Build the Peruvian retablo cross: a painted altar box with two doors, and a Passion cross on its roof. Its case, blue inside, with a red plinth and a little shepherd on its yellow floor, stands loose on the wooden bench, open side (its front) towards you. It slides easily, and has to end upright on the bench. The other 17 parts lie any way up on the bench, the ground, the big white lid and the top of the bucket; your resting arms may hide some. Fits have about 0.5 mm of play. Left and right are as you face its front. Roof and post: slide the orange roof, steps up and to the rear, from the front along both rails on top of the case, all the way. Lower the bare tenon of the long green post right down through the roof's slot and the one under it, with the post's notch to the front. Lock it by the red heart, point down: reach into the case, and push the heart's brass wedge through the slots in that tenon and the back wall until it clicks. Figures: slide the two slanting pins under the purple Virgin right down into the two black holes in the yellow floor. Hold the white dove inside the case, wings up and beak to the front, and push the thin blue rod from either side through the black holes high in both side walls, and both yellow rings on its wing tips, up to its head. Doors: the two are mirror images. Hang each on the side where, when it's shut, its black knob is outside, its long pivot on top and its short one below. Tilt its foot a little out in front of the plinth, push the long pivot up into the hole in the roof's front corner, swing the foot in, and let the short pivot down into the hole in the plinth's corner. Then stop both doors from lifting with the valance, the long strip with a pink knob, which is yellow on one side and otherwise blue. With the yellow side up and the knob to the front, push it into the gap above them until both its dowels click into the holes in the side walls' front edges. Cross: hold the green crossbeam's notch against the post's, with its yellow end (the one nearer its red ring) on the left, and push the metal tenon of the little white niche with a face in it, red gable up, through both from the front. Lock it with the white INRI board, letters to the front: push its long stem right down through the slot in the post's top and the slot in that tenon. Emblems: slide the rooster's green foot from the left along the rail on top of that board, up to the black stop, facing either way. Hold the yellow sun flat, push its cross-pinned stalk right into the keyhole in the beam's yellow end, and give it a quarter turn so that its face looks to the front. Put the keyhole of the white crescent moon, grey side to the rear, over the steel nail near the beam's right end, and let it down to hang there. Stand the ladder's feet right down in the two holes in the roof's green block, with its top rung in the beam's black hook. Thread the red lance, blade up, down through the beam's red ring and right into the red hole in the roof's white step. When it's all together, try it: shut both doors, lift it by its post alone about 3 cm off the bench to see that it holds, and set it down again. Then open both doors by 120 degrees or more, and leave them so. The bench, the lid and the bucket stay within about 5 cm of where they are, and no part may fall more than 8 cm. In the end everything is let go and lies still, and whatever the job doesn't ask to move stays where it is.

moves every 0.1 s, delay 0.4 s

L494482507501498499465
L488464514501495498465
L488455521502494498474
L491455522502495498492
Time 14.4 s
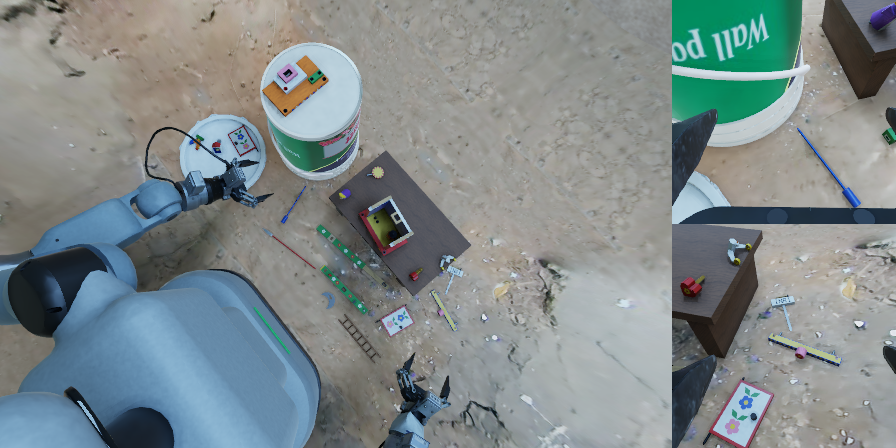C582 R562741191551555566580496441102e472651084 L448743319573560531540498409101e333656237

L495457525502495498500
L498459528502494498500
L504462533503494498500
L508464536503495498500
L513467539502495498500
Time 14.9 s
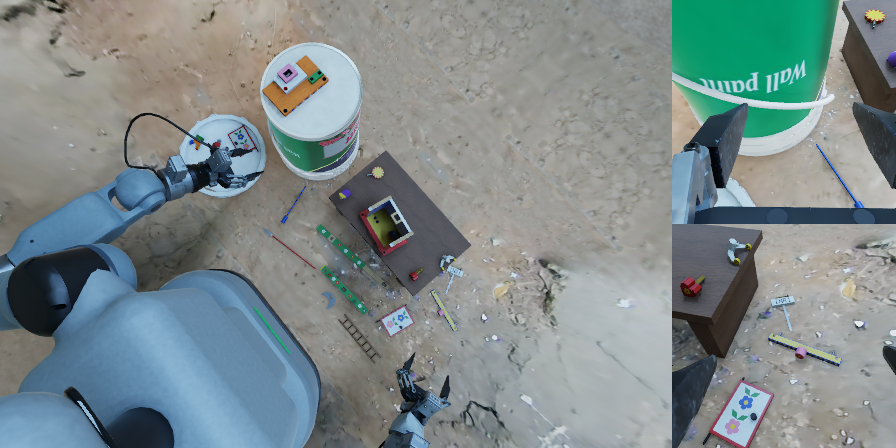C582 R562741191551555566580496441102e472651084 L443723329572558539549498413067e332653235

L516470541503495498500
L518475537503496498500
L515482532502497498500e504507534
L512486527501497499500e501500533
L507494515
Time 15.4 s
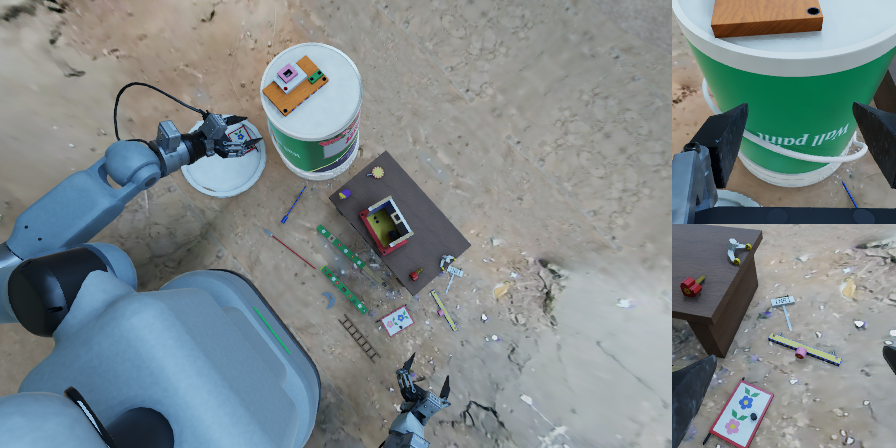C582 R562741191551555566580496441102e472651084 L447707347569555548558498418067e333657242

L507495511500499499500
L507496513
L507495513501499500500e497490523
L505496511e495485522
L504500506
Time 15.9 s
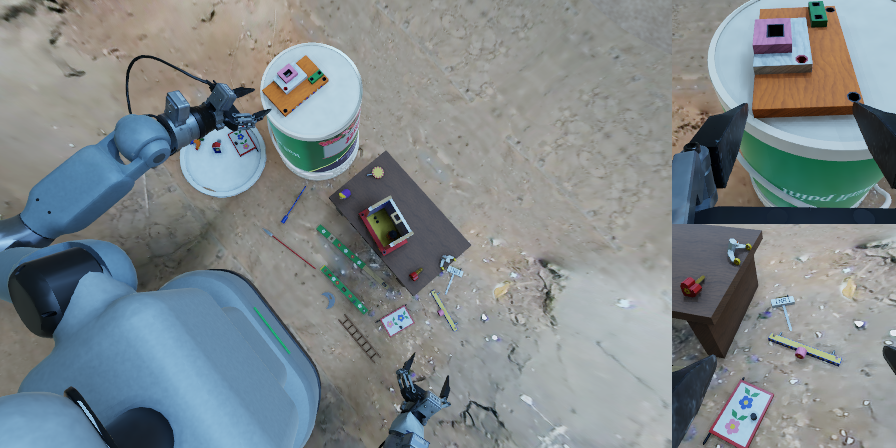C582 R562741191551555566580496441102e472651084 L452701358568552552561498421067e336660254

L502500506500499500500
L503499506
L504499506e496487515
L503498506e495483518
L502500504500499501500
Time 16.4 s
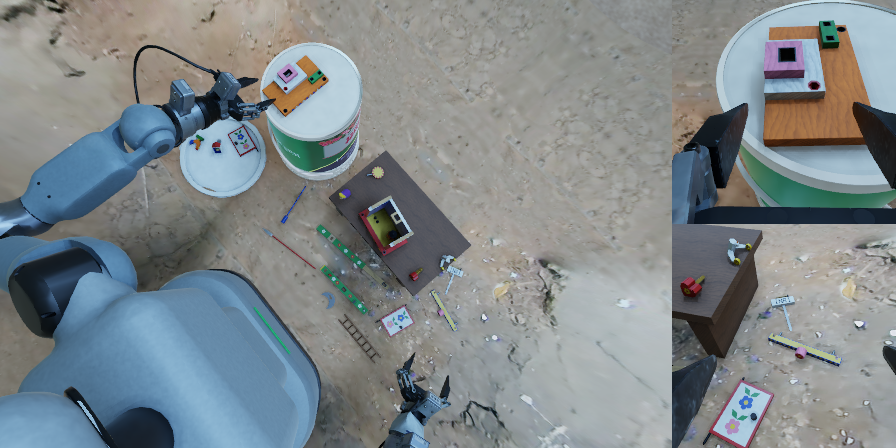C582 R562741191551555566580496441102e472651084 L454699363567551553563499422067e335658262

L500500503
Le499496504
Le499495503
hold
hold
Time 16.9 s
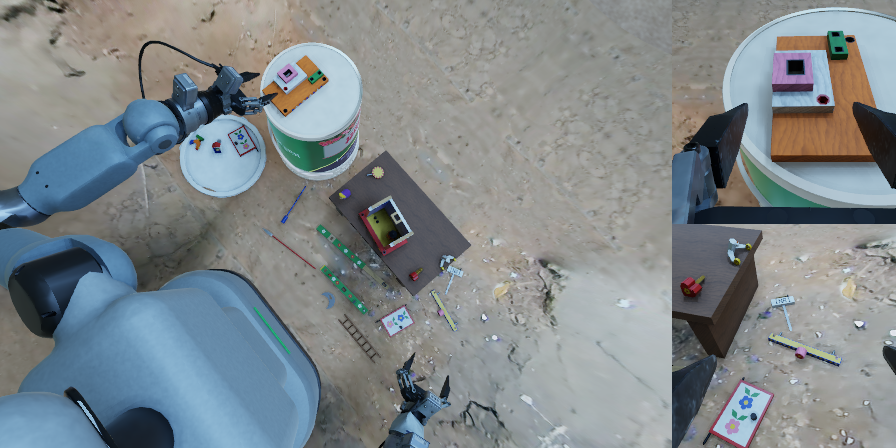C582 R562741191551555566580496441102e472651084 L455698366566551554564498423067e335655267

hold
L510507507
L518513512500501500500
L513511510
L509510509
L511510510e506495520
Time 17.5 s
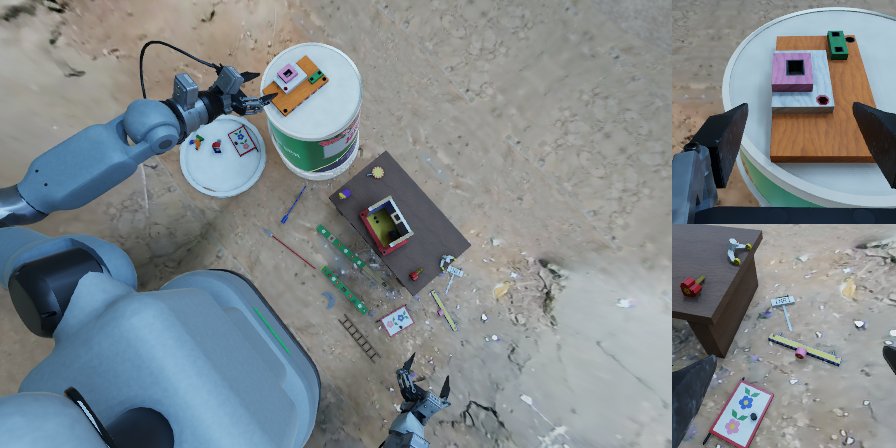C582 R562741191551555566580496441102e472651084 L457698367567551554564498423067e336654270

L511510509e506494520
L505507505
L503506504
L505505506
L505505506
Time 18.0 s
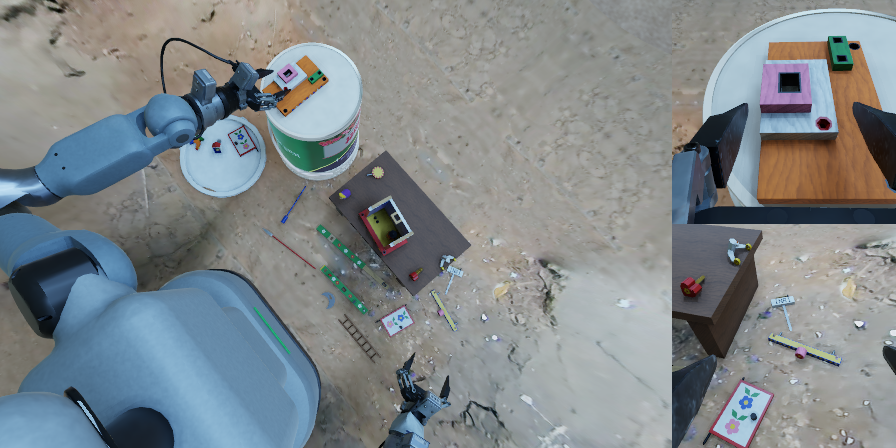C582 R562741191551555566580496441102e472651084 L464703371567551554563498422067e339654278

L504505505
L502504503
L502503503
L504504504
L504504505
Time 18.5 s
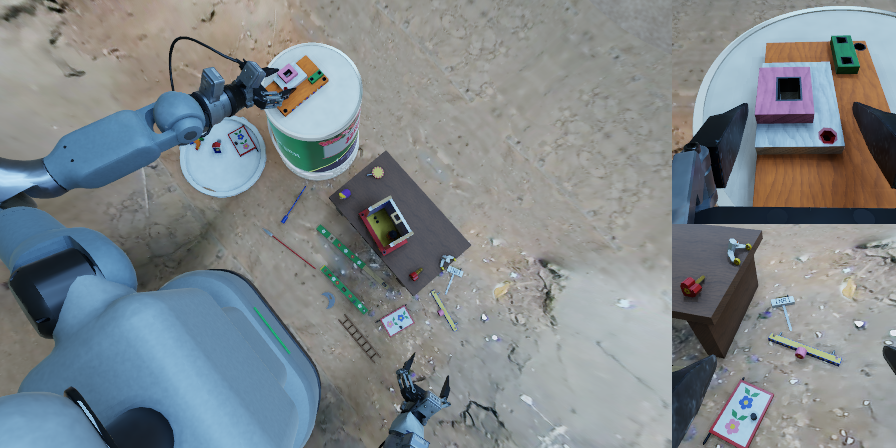C582 R562741191551555566580496441102e472651084 L466705373567551553563498422067e341655282

L502503503
L500501502
hold
hold
L499501501499500499460
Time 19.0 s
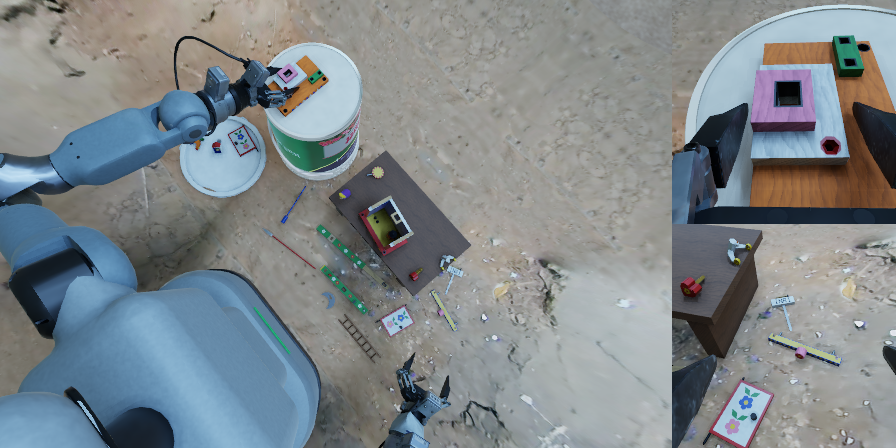C582 R562741191551555566580496441102e472651084 L468707375567552553563498422067e343655284

L499501501499500499460
L499500501500500500460
L499501501500500500460
L499501501500500500460
L499501501500500500460
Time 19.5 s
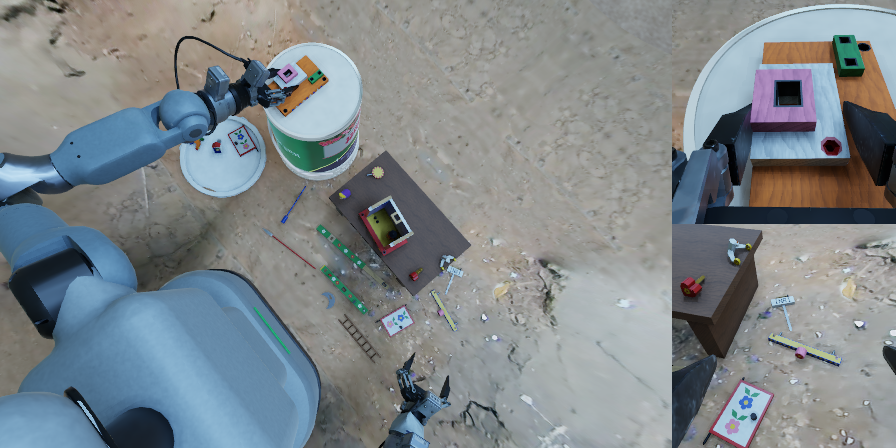C582 R562741191551555566580496441102e472651084 L468707375567551553563497422052e343655284

R498500509500496500490 L500491500
R496500519499492500490 L500482500
R496499523499490500493 L510475496500503498490
R496499523499490500500 L518474492500506496490
R497500520499492500500 L526481486500509496490
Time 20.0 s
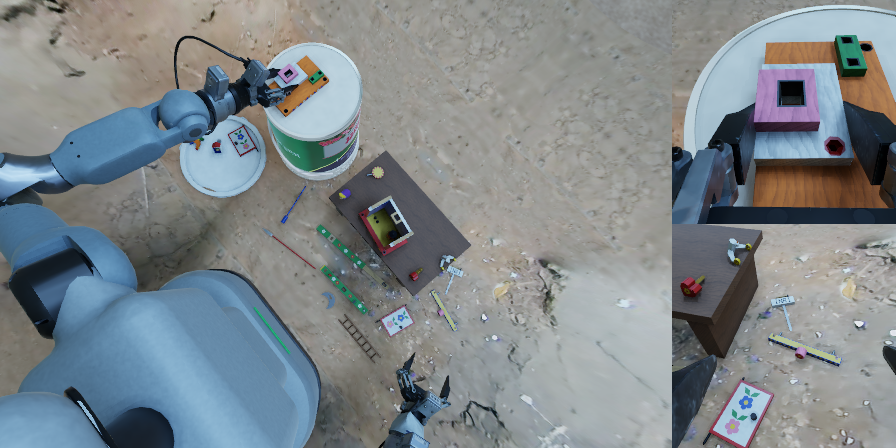C582 R562740193550555567582496442100e474651084 L467707375567552553563497422052e343655285

R497500518499492500500 L531487483500510495490e505491515
R497500514499494500500 L527492484499509495490e505493514
R498500513499495500500 L525498484499509496490
R496501515499494500500 L528498482499510496490
R498500515499493500500 L530498479499510496490
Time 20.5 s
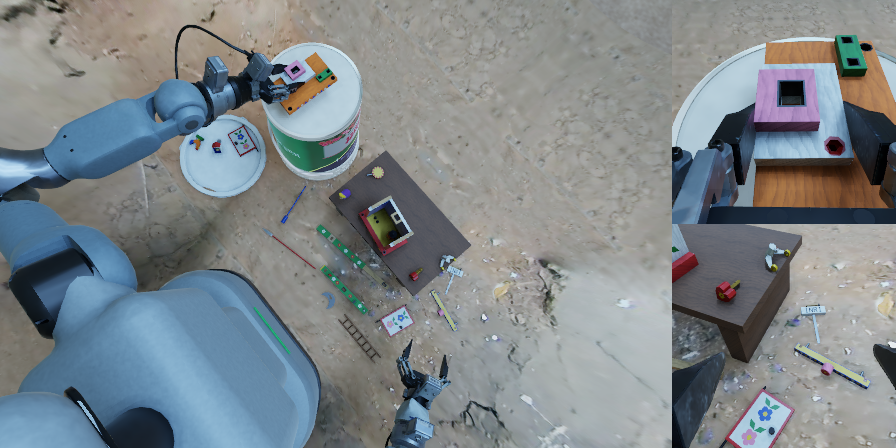C582 R559740204538556573590496456093e483653085 L477697370576548544554493416052e343653288

R498500515499493500500 L529497478500510496490
R498500515500494500500 L528498476500511496490
R497500515500494500500 L528498476500511496490
R497501514499493500500 L526498476500511497490
R498500515499493500500 L526498474500512497490
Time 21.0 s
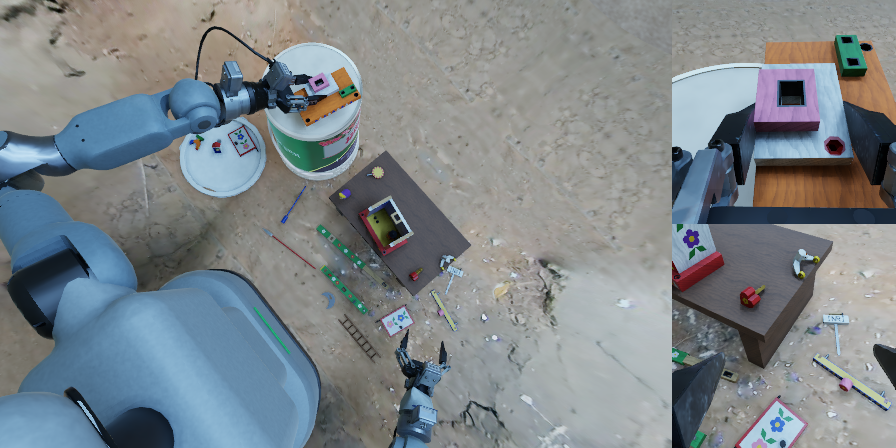C582 R558740211531558576594495465093e490654086 L490696361585543531539488409052e347651294

R498500515499494500500 L526498474501512497490
R498500515499494500500 L524499473501511497490
R498500515499493500500 L523500471500512497490
R499500514499493500500 L522500471500512497490
R498500514499494500500 L521500472501512497490
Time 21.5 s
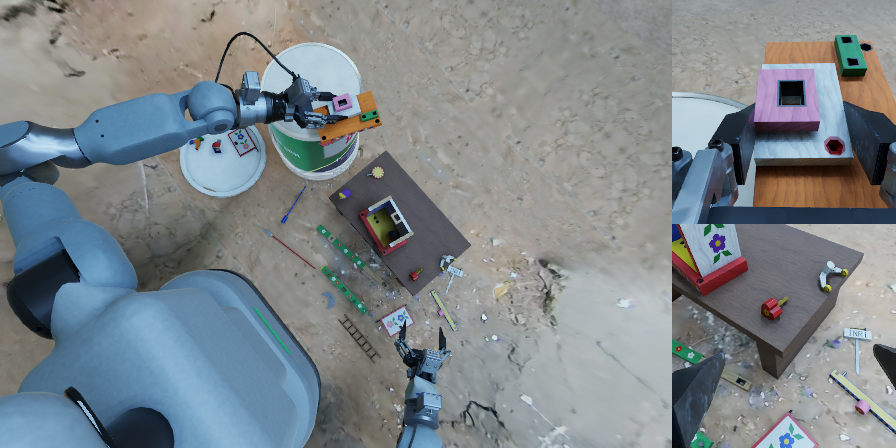C582 R556740219521558579597495478093e498657089 L505696346592538510516487402052e353654300

R498500515499494500500 L520501469501512497490
R498500515499494500500 L519502471500511498490
R499499515499494500500 L517503469500512498490
R498500516499493500500 L516504468501513498490
R499500515500494500500 L514504471501512499490
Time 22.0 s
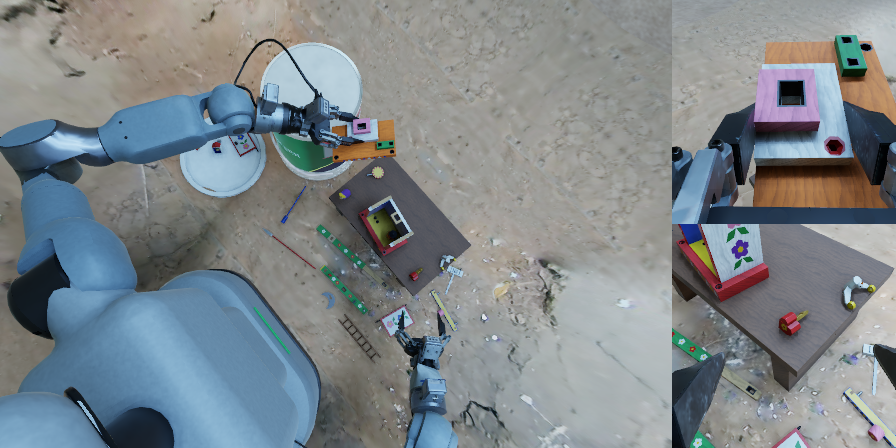C582 R554740227511560580599496489093e505660093 L515697331593534490494488401052e361659303

R499500515500494500500 L513505471502512499490
R497500516499493500500 L512506469502513499490
R499499515499494500500 L509506472501512499490
R499499516500494500500 L508507473502512500490
R498500517499493500500 L507510469503514500490
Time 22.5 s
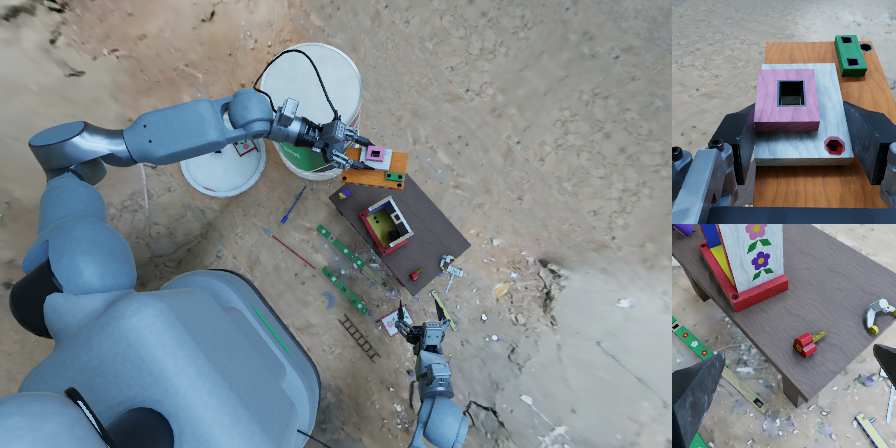C582 R552740235501560580600496501093e511664099 L523700315589533470471491405052e369665305

R498500514499494500500 L506507474501511500490e516511500
R499499516500494500500 L503509476502511500490
R497501518499493500500 L502512471503514500490
R499500514499495500500 L502509478502511501490
R499499515500494500500 L500511479502511501490
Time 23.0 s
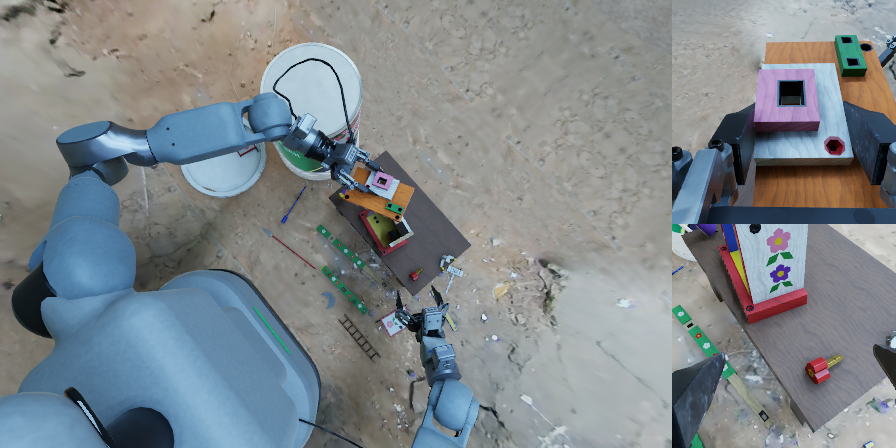C582 R551739243492561578599496513093e517669106 L526705299580535451450494414052e377669307

R497501518499492500500 L497515475504515502490
R499499515500495500500 L499511479502510501490
R500498515500495500500 L497511483502510501490
R497501517499492500500 L491518480504515503490
R499499515500494500500 L496512485503510502490
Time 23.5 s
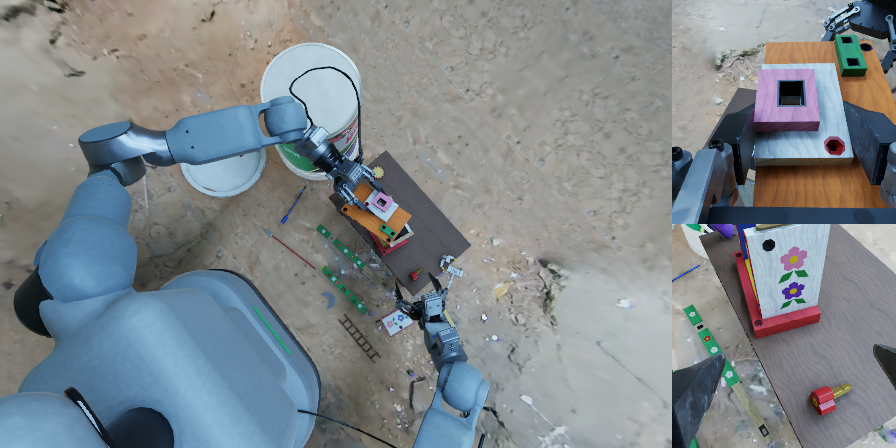C582 R548739251482563576596497526093e522673114 L524712287565541436431497428052e385671308

R500499514500495500500 L497510489503508501490
R498501515499494500500 L493513488504511502490
R498498515500494500500 L495512488502509502490
R499499513499495500500 L500508494502506501490
R499500512499495500500 L500507497502505501490
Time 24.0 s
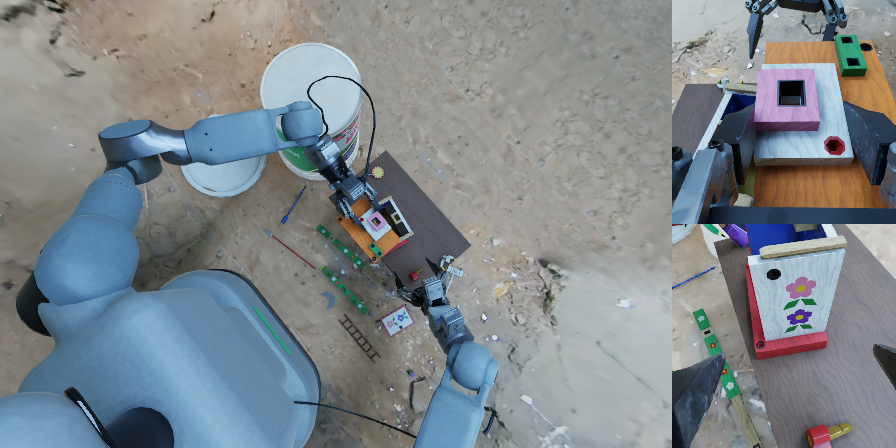C582 R548739257475563574594497535093e527676123 L522719279552546428420498440052e392673309

R499500512500495500500 L502504497501504501490
R500500509500496500500 L501504497501503501490
R500500506 L501502497e506493507
R500500503 L504501499e507492507
L505503503500501500490
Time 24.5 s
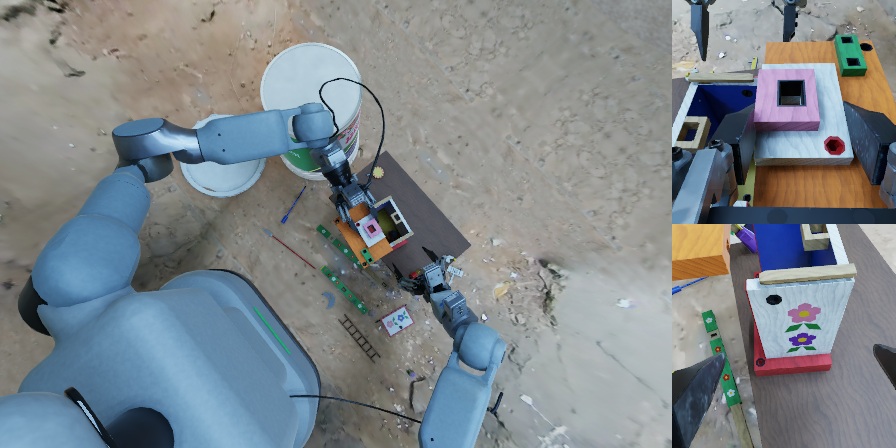C582 R546739265466563570589498545093e531678132 L520724276541551424413498451052e398672311

L506502503
L507501501500501500490
L505500500
L503499499e505495505
Le503495504
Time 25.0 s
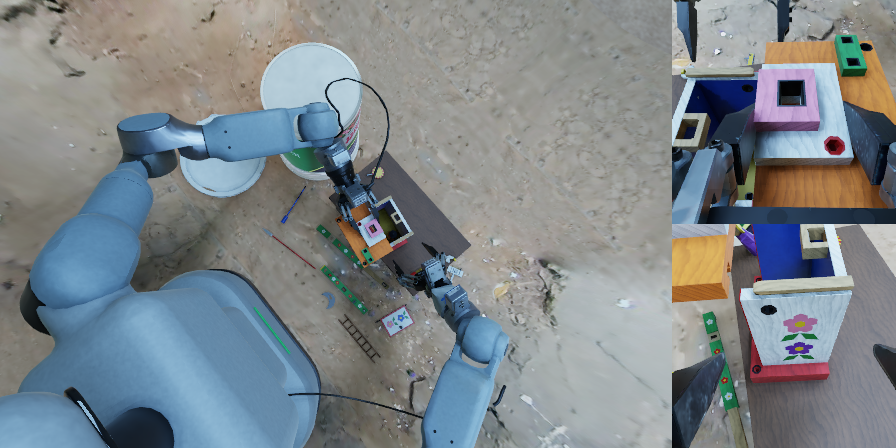C582 R546739266465564569589498546093e532678135 L521726276539552424412498453052e401671313

hold
hold
hold
hold
R497505504
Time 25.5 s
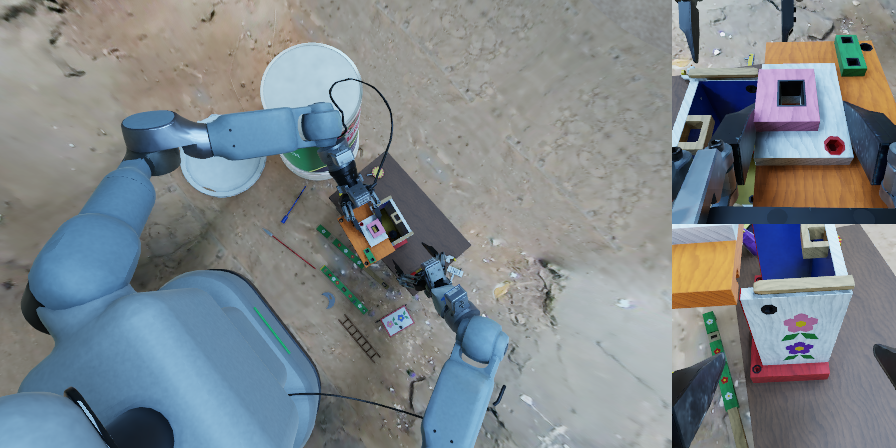C582 R546739266465564569588498547093e532678135 L522726276539552424411497454052e403670314

R495510509
R494511511
R496509510
R497508508
R498505506
R498504504
R499504505
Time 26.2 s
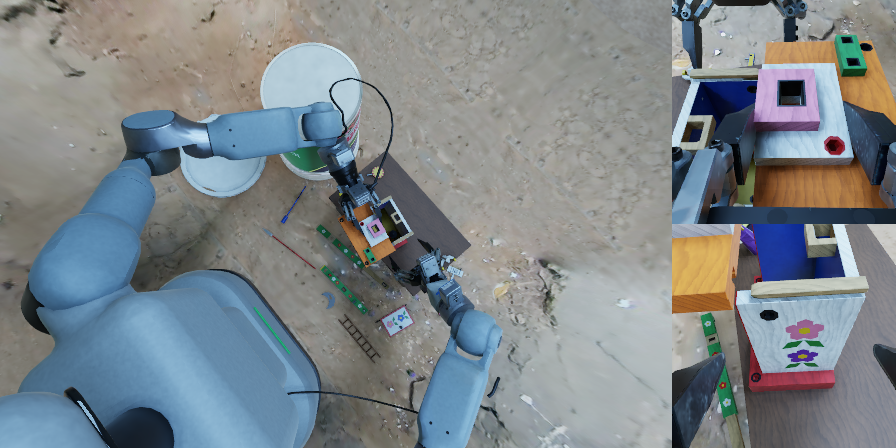C582 R544742270465564569588498547093e532680138 L522726276539552424411498454052e403670314

R498505505
R498505505
R498505505
R500503503
hold
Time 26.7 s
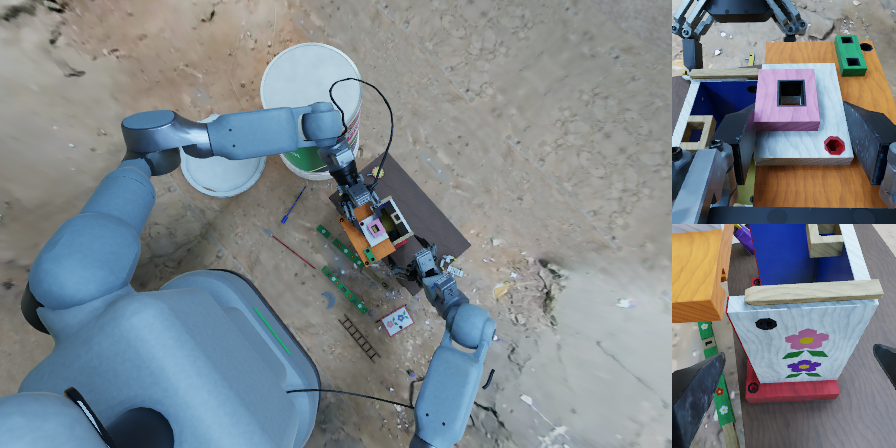C582 R542745272465564569588498547093e531682140 L522726276539552424411498454052e403670314

hold
hold
hold
R501499500499501500492
R501499500499501500492
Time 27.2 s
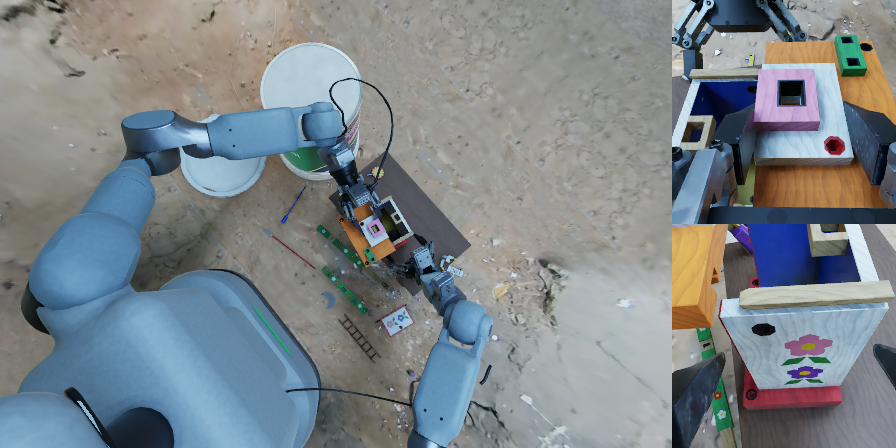C582 R541746274465564569588498547093e531682142 L522726276539552424411498454052e403670314

R500499501500500500484
R500500500500500500484
R500500500500500500484
R500500500500500500484
R500500500500500500484
R500500500500500500492
R505500499500497500492 L506500498500498500490
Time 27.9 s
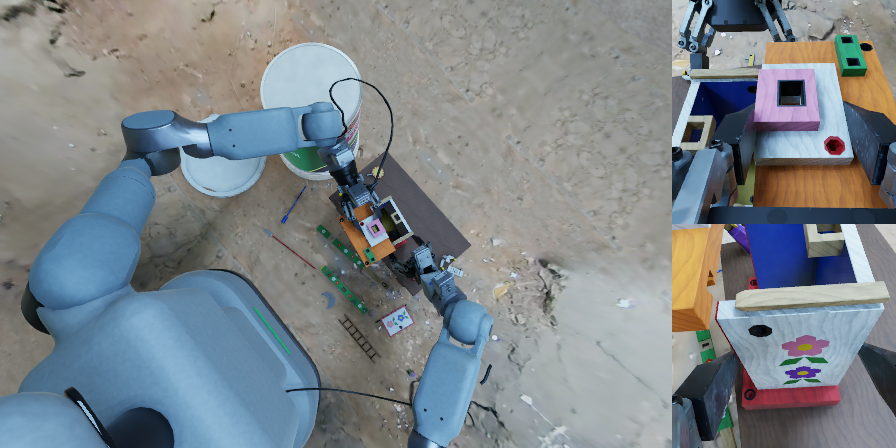C582 R542746274465564569589498546074e531682142 L522726276539552424411498454052e403670314

R510500498500495500492 L511500495500495500490
R515500498500494500490 L512500491500494500490
R517500499500494500490 L511500490500494500490
R517500499500495499490 L512499491499494500490
R517500499500495499490 L513498491499494500490
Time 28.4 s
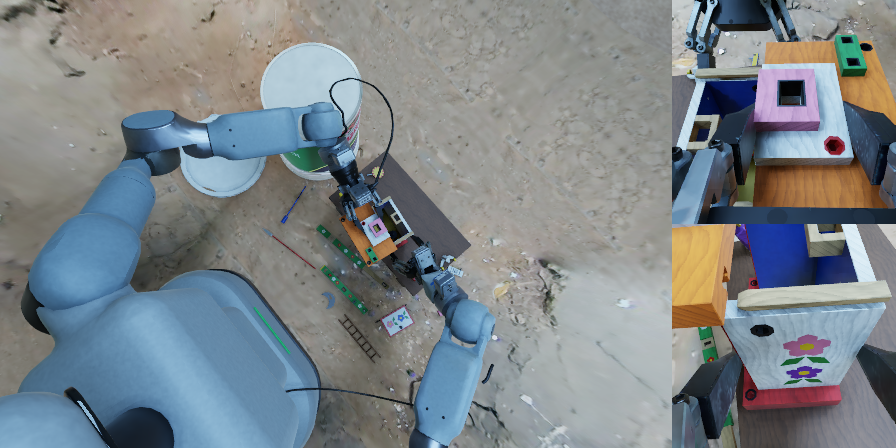C582 R543746274462564567587498550072e532682144 L525726276542552425413498450052e403671313

R515500499499495500490 L513498491500495499490
R513501499499496500490 L510498492500496499490
R511500499500497500490 L508499493499496500490
R507500499 L505499495
R506500500500498500490 L505498495500499500490
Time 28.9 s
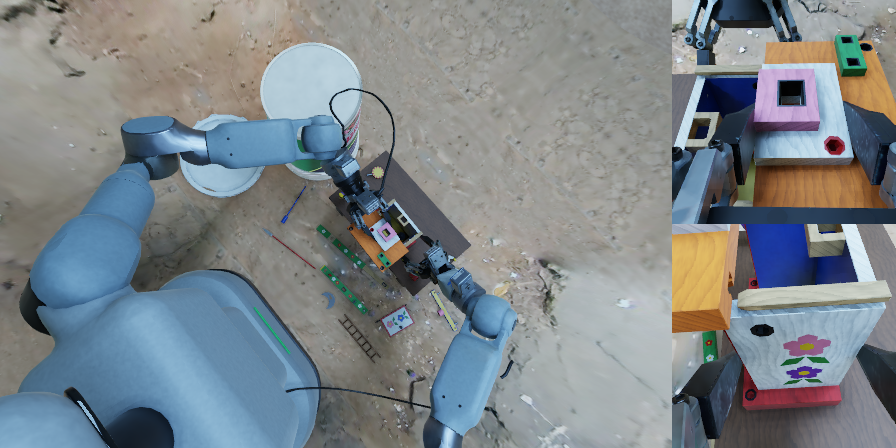C582 R549746273455564562580498560072e537679151 L531727273550552431420498441052e401672312

R506501500500497500490e510491507 L507498497500498500490
R507501499500497500490e511489507 L508498495500497499490
R509501498499497499490 L507499495500497499490
R507501498 L504499495
R504501499 L503499497
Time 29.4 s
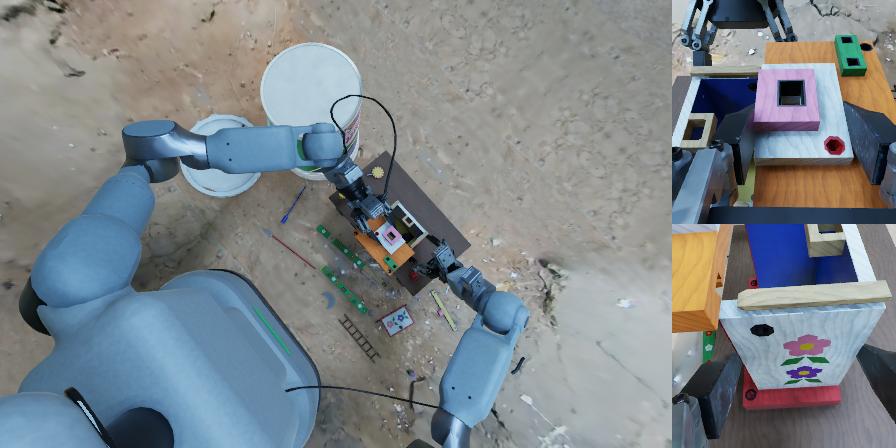C582 R552746273452564560577498563072e540678155 L533727272553552433422497437052e401674310

L502499499
hold
hold
hold
hold
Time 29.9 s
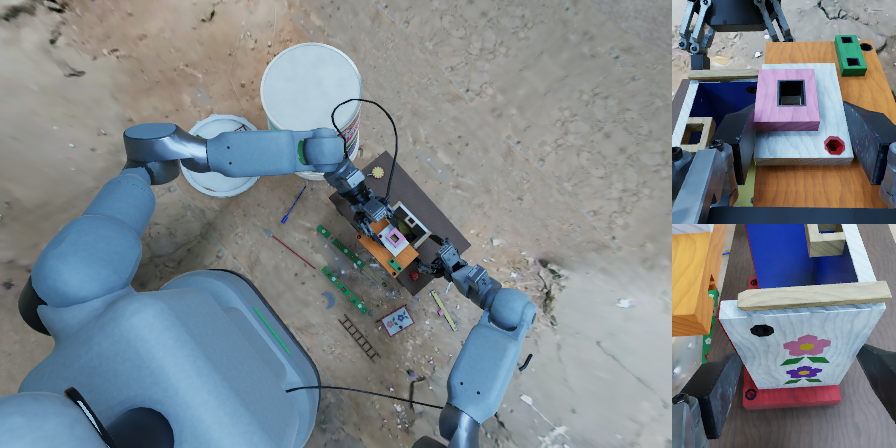C582 R554746272450564558575498566072e543675158 L535726270555552435424498435052e401675309

hold
hold
L500503501
L500505502499499500490
L500505502
L501505502
L502505502
L501504502
L499503501
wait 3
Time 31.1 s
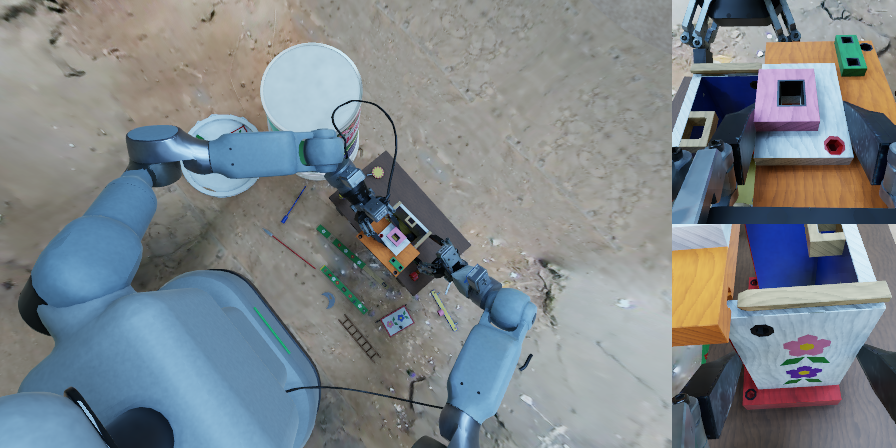C582 R554746272450564558575498566072e543675158 L536729271556551435425498434052e402676309

L500501500
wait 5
L501500501
L501500501
L502500502
L502500502
L502500502
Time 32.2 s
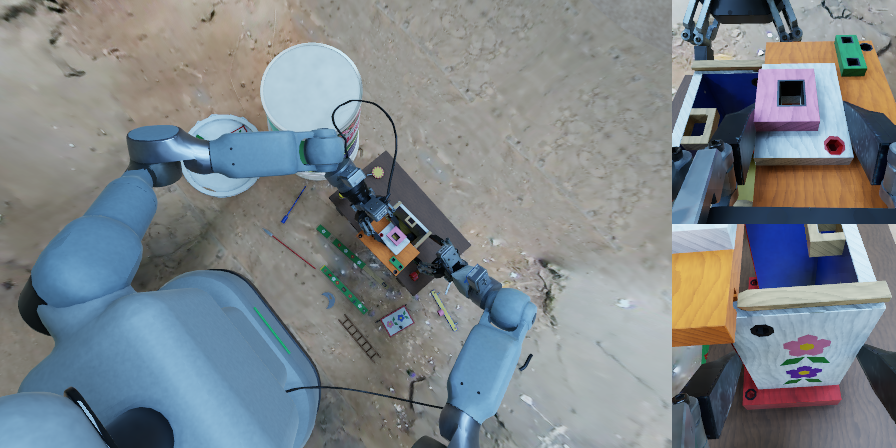C582 R554746272450564558575498566072e543675158 L536729271556551435425498434052e402676309

L502500502
hold
hold
hold
hold
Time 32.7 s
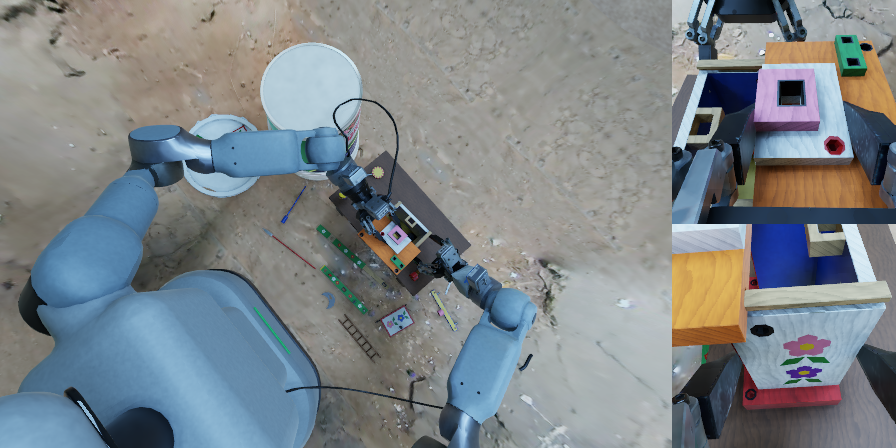C582 R554746272450564558575498566072e543675158 L537729272556551435425497434052e403676309

L502500502
L504500504
L506500506
L504500504
L503500503
L504500504
L505500505
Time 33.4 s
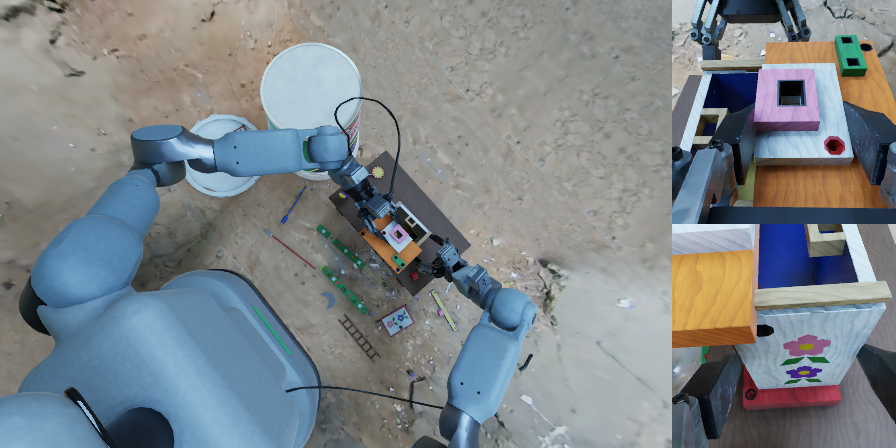C582 R554746272450564558575498566072e543675158 L538729274556551435425498434052e405676309

L503500504
L503500503
L504500504500500501490
L505500505
L504500504
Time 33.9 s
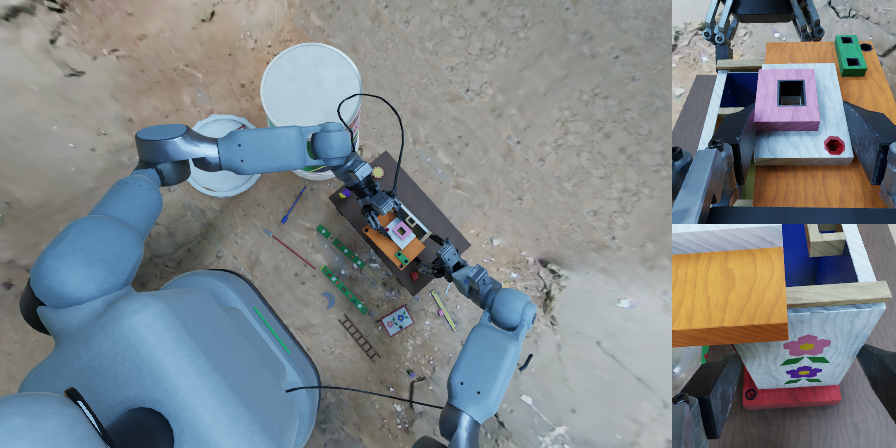C582 R554746272450564558575498566072e543675158 L540729275556551435425498434052e407676309

L504500504
L504500505
L505501506
L503501504
L503500504
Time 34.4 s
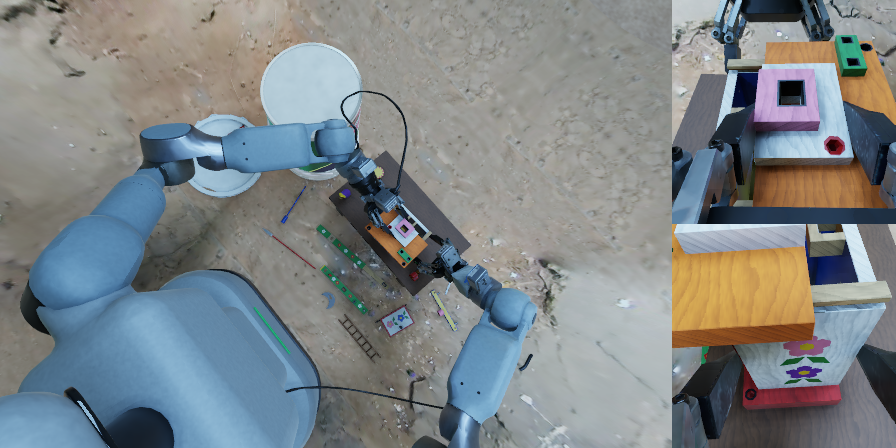C582 R554746272450564558575498566072e543675158 L542729277555552434425497434052e409675309

L504500504
L505500505
L503500504
L503501504
L504501505
